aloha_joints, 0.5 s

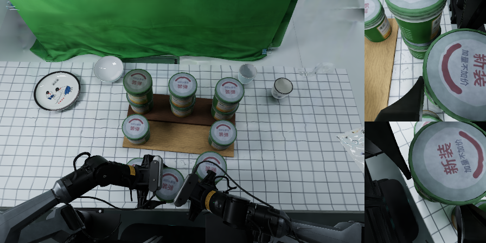R joints 75 60 -40 -21 37 18, 107 -57 166, 31 48 -82, 90 -43 9, 0. L joints -48 69 -45 -36 44 63, 117 20 169, -2 -65 -76, -100 3 0, 95. Camera 12 -29 938, 38 0 -93, 4 -100 2
[-0.846, 1.196, -0.783, -0.625, 0.772, 1.108, 0.96, 1.313, 1.048, -0.696, -0.368, 0.642, 0.321, 0.00]

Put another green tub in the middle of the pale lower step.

[-0.715, 1.228, -0.990, -0.611, 0.943, 1.101, 0.55, 1.072, 1.140, -0.959, -0.102, 0.784, -0.142, 0.00]
